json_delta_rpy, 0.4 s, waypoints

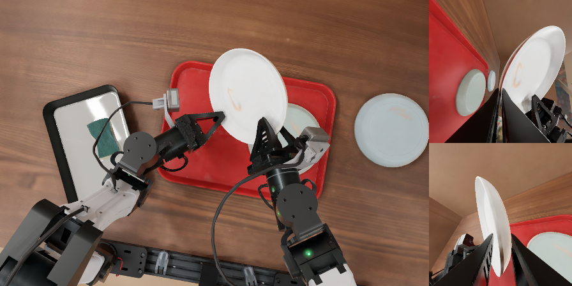R 347 -56 209, 89 33 -33, 12 -84 -53, 28. L 354 40 138, 64 -76 -14, 9 -11 99, 5. Camera 260 31 842, 6 1 -100, 18 -98 0

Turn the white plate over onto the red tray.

{"right": {"position": {"x": -0.4, "y": -1.3, "z": -3.8}, "rotation": {"roll": -0.4, "pitch": 1.0, "yaw": -0.2}, "grip": 0.20}, "left": {"position": {"x": 0.0, "y": 0.0, "z": -0.1}, "rotation": {"roll": -0.3, "pitch": -0.1, "yaw": -0.3}, "grip": 0.00}}
